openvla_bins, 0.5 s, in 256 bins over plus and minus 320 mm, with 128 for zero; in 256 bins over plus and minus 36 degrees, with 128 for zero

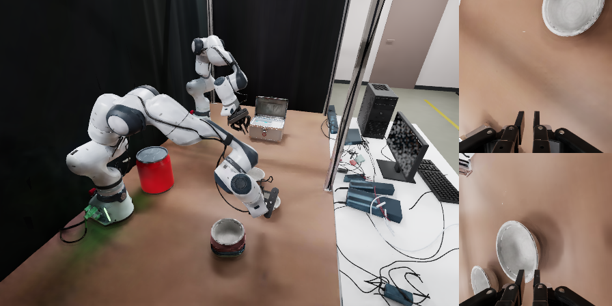R 137 230 1099, 29 37 88, -35 90 -27, 15. L 98 -131 1480, 42 73 55, -88 48 4, 14. Camera 875, 0 -86 -51

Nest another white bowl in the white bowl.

130 133 134 128 128 129 41 128 127 129 128 128 128 43
